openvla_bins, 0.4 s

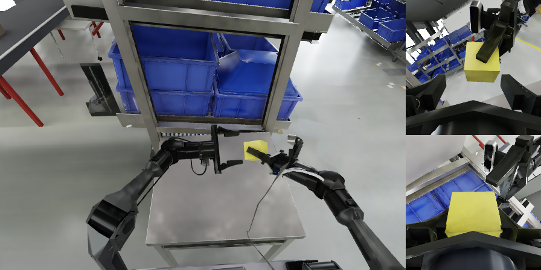R 176 57 669, -70 -35 63, -60 -19 -78, 57. L 114 43 675, 99 -5 9, 7 97 -24, 84. Camera 814, -3 -67 -74

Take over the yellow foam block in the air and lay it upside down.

122 130 134 123 131 116 140 106 103 119 142 124 115 255
